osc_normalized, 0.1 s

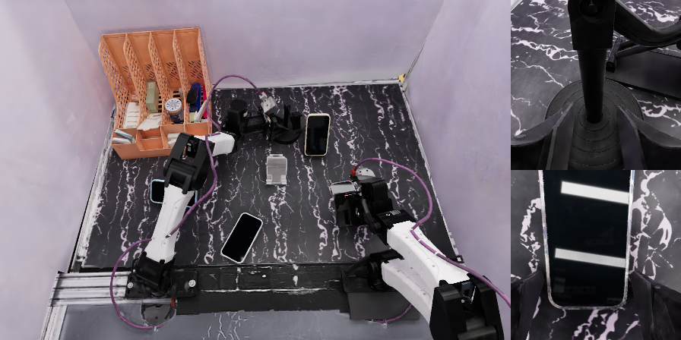R 200 -268 19, 59 9 -80, 16 -99 0, 88. L 530 -72 51, 30 -94 -13, -95 -31 0, 43. Camera -183 17 957, 50 1 -86, -2 -100 -3

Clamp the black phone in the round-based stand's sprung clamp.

[0.005, 0.000, -0.015, 0.001, -0.004, 0.000, -1.00, -0.002, 0.002, -0.001, 0.000, 0.000, 0.000, 0.06]
